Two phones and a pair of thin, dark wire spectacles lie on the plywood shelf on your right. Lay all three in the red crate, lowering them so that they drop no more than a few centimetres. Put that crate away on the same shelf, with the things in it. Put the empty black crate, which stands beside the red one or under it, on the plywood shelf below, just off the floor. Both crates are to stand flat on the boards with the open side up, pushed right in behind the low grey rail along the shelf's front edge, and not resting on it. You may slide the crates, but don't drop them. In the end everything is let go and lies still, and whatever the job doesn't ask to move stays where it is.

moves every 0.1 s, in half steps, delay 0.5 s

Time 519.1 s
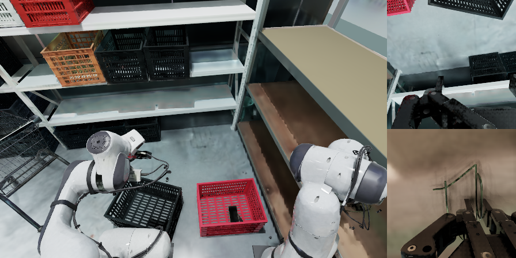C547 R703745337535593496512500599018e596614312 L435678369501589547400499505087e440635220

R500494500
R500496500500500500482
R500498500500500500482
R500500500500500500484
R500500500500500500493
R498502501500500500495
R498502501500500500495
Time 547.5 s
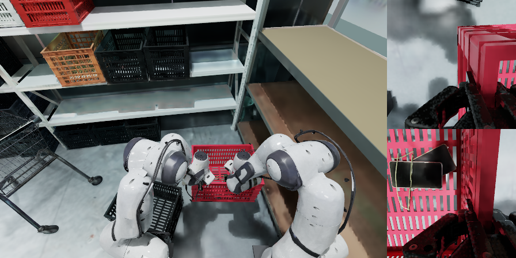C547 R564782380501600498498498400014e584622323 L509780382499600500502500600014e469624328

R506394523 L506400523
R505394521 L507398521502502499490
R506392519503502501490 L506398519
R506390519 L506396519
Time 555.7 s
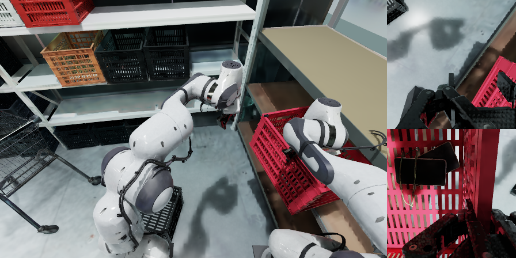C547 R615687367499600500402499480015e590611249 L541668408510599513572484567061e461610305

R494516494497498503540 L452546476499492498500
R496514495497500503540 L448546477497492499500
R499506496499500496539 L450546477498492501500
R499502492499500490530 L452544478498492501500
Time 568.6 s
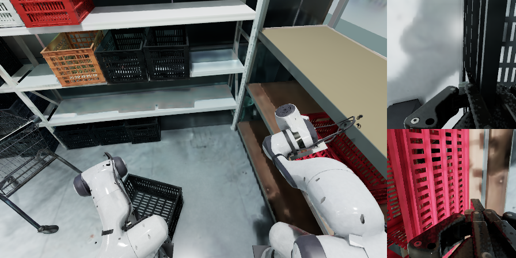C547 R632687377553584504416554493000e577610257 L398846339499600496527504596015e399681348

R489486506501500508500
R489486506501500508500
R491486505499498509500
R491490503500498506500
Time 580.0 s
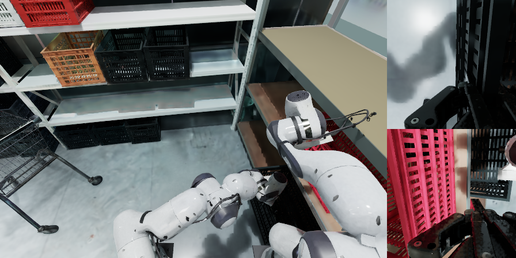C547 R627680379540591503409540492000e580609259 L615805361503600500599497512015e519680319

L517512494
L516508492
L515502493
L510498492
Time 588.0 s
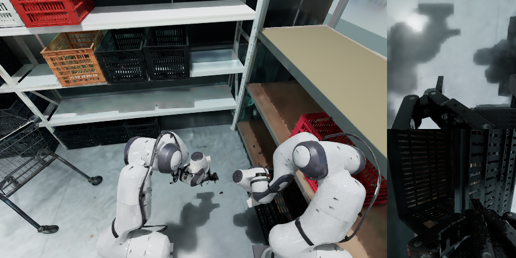C547 R611788367565576505425565493000e607630333 L524789388523597503597477512087e464635342

R490566491503498484500
R497568491504500482500e444586540
R501570491504498480500e439590533
R506568494503498478500
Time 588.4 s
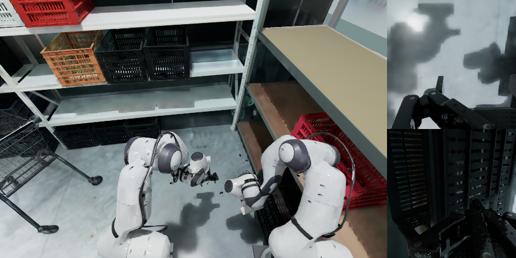C547 R606801363571570506430571493000e603644345 L524789388523597503597477512087e464635342

R506568494502500476500
R513568496502500476500
R514568497503498478500
R508540497502498487500
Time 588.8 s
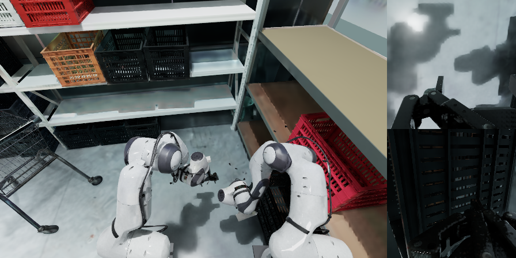C547 R606815361579560508440580494000e594662354 L524789388523597503597477512087e464635342

R508532499501500491500
R513530502501500491500
R518542498502500487500
R508528497501498491500e470540491
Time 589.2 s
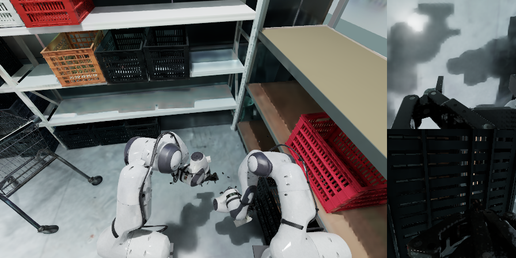C547 R608829359588547509454588494000e585680357 L524789388523597503597477512087e464635342

R506514504e477516493
R513508506
R519516500499500498500
R516518499
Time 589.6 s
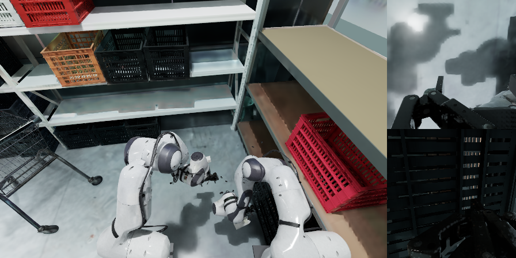C547 R610835359590542509458591495000e582690357 L524789388523597503597477512087e464635342

R509514503501498497500
R509510503
R511512502
R511512502501498497500
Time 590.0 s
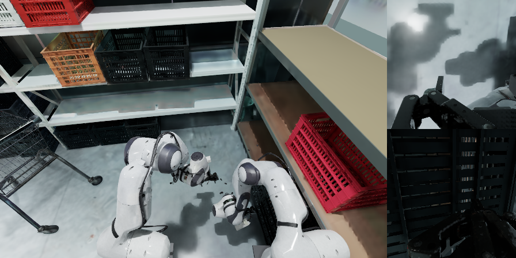C547 R612838359591539510461592496000e579695356 L524789388523597503597477512087e464635342

R507508502e484510495
R501504502e484506495
hold
hold
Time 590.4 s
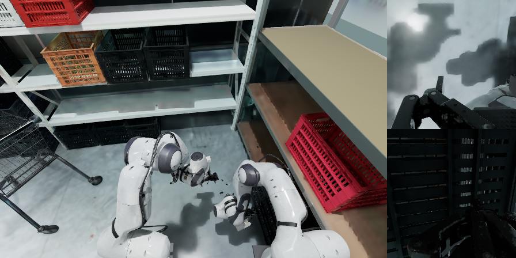C547 R614841359592539509462592496000e579698356 L524789388523597503597477512087e464635342

R504500501
hold
hold
hold
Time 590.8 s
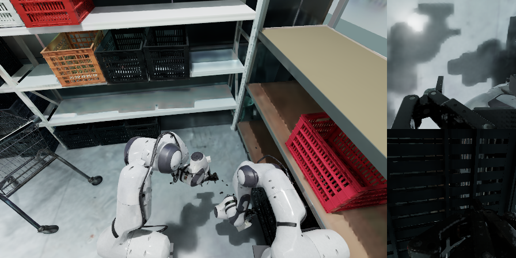C547 R615842359592538510462593496000e578699355 L524789388523597503597477512087e464635342

R504502501
R509502501
R518502502
R522500503
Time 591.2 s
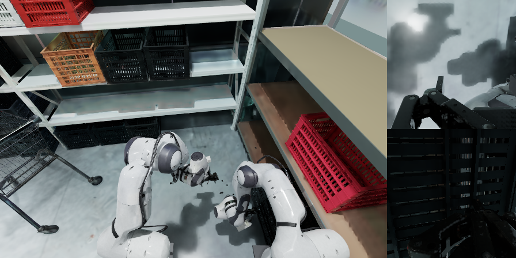C547 R615842359592538510463593496000e578699355 L524789388523597503597477512087e464635342

R528500503
R531500504
R534500506
R537500504e503496501
R537500504e503496501
R539500504
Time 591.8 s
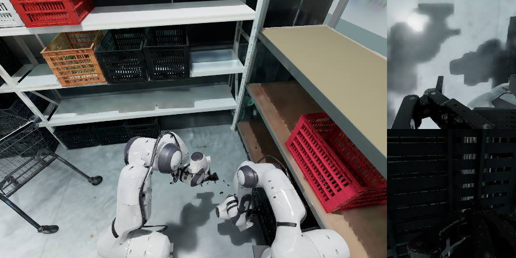C547 R619842359592537510463593496000e579699356 L524789388523597503597477512087e464635342

R539502504
R541504503
R542504505
R541504503
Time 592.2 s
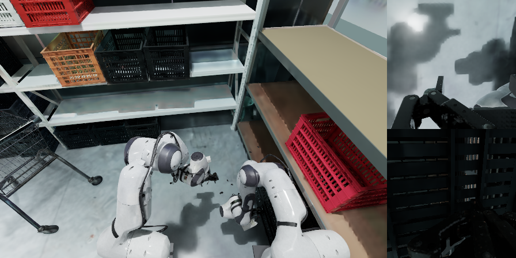C547 R627842360592538510462593496000e582698356 L524789388523597503597477512087e464635342

R539504504
R541504503
R541504503
R541504503
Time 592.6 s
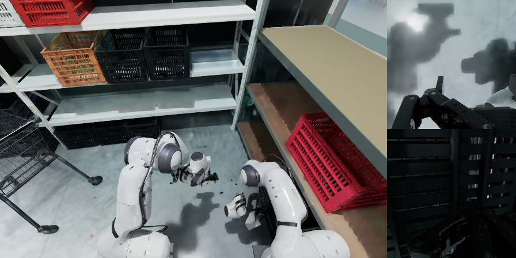C547 R633843361592538510463593496000e583698356 L524789388523597503597477512087e464635342

R537504504
R535506505
R531504504
R530504502
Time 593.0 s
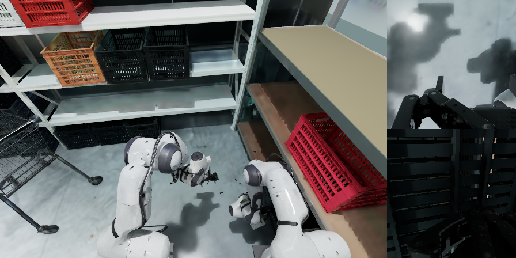C547 R641843362592538510463593496000e587699357 L524789388523597503597477512087e464635342

R528502503
R529502505
R529502505
R530502502
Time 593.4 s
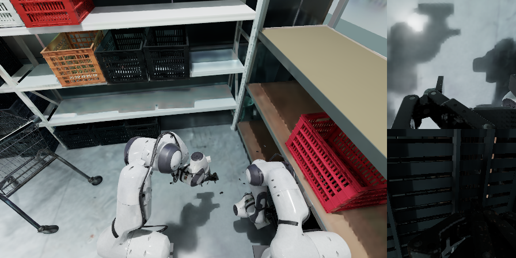C547 R649844363592538510463593496000e590699357 L524789388523597503597477512087e464635342

R530502502
R528502503
R527502506
R529502505
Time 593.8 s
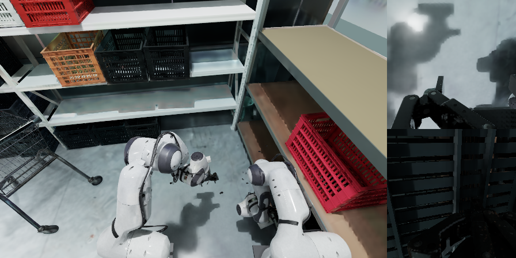C547 R655844363592538510462593496000e593699357 L524789388523597503597477512087e464635342

R520502502
R511502501
R494502500
R485500499
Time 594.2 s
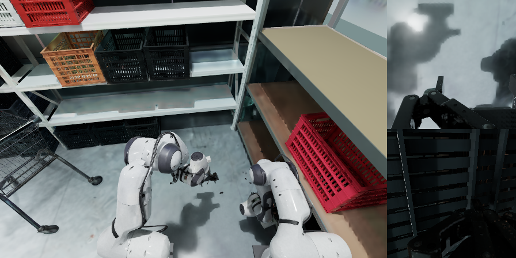C547 R659844364592538510462593496000e595699357 L524789388523597503597477512087e464635342

R467498496
R454494494
R439492493
R434490493
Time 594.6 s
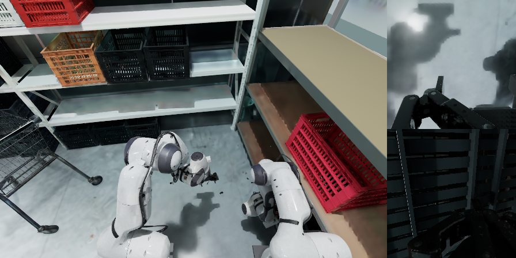C547 R662844364592538510462593496000e596700357 L524789388523597503597477512087e464635342

R439490493
R449492494
R462494494
R480496496
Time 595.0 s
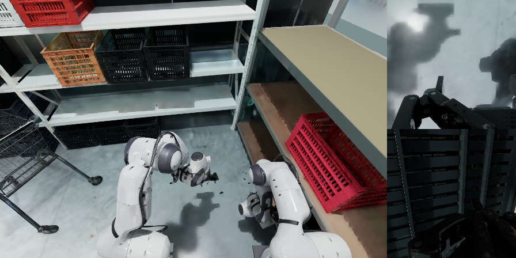C547 R653844363592538510462592496000e592699357 L524789388523597503597477512087e464635342

R482496498
R480496498
R478494497
R482494498
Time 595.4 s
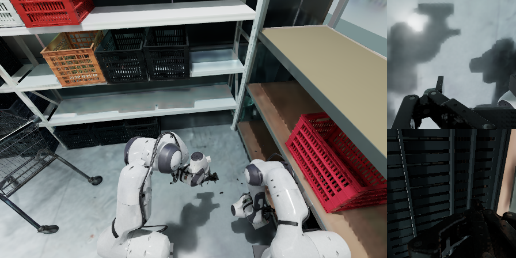C547 R643843362592538511462592496000e588698357 L524789388523597503597477512087e464635342

R487496498
R487496498
R485496499
R485496499e482498498
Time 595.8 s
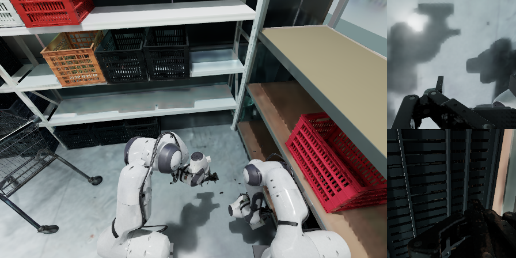C547 R638843361592538510462592496000e586698357 L524789388523597503597477512087e464635342

R491496499e484500497
R496498501
hold
hold
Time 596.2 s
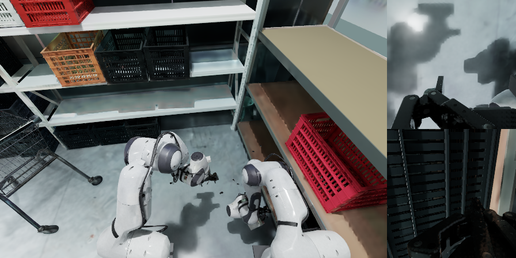C547 R635842361592538510462592496000e584698357 L524789388523597503597477512087e464635342

hold
hold
hold
R500500500499500498540
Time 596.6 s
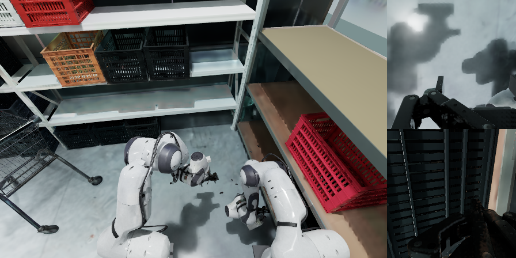C547 R634842361592538511463593496000e582698356 L524789388523597503597477512087e464635342

R500500500499500498540
R500500500500500500540
R500500500500500500540
R500500500500500500540
R500500500500500500540
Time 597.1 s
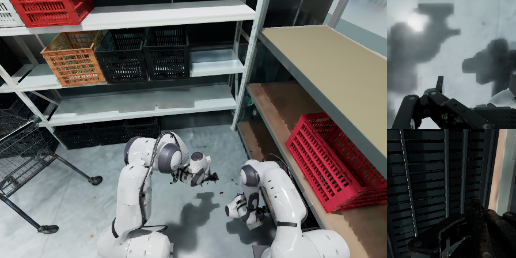C547 R634842361592538510463593496002e582697356 L524789388523597503597477512087e464635342

R500500500500500500540
R500500500500500500540
R500500500500500500533
R500500500500500500524
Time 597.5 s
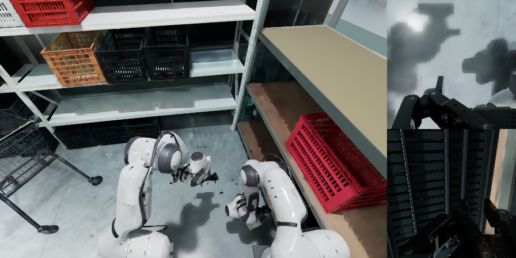C547 R634842361592537510463593496033e582698356 L524789388523597503597477512087e464635342

R500500500500500500515
R500500500500500500507
hold
hold
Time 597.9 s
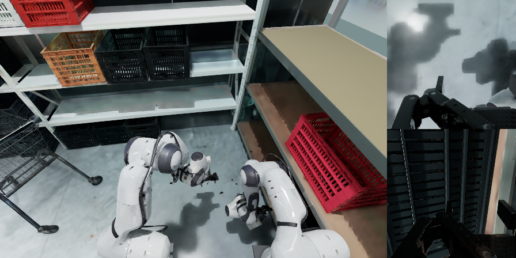C547 R634842361592537510463593496073e582698356 L524789388523597503597477512087e464635342

hold
hold
hold
hold
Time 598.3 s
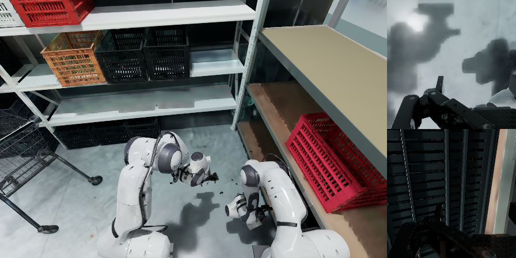C547 R634842361592537510463593496088e582698356 L524789388523597503597477512087e464635342

hold
hold
hold
hold
